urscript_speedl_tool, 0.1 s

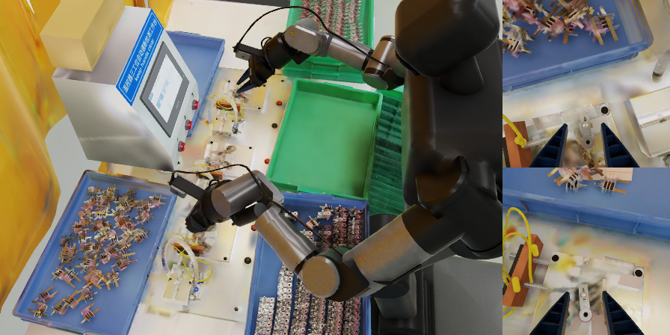R -37 1154 1177, -67 75 -2, -3 0 100, 31. L -157 1146 677, -52 82 25, 44 0 90, 31. Camera 1192, 0 80 59, 100 0 0

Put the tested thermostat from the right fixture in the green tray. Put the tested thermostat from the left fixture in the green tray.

speedl(in_tool([-0.006, -0.002, 0.018, 0.00, 0.00, 0.00]), a=5) # right
rq_move(177) # right
speedl(in_tool([-0.015, 0.005, 0.041, 0.00, 0.00, 0.00]), a=5) # left
rq_move(177) # left
